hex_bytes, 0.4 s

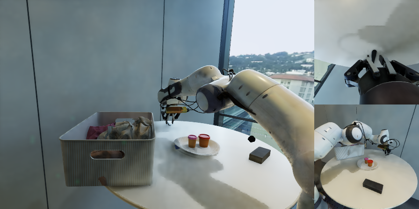R 100 317 1114, -4 93 36, -99 1 -15, 42. Camera 339, 0 16 99, 100 -3 0

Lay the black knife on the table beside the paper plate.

82A80385F800800800843
